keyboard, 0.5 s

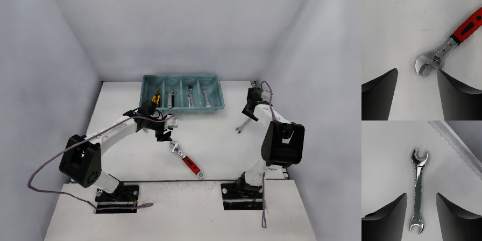R 426 763 515, 52 72 46, 72 -8 -69, 45. L -42 731 371, 80 60 0, -3 3 -100, 62. Camera 852, 1 85 53, 100 -1 0

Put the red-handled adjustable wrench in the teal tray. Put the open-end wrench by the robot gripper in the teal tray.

R> d1 s1 L> d41 f9 s52 i1 e20 l2 x1
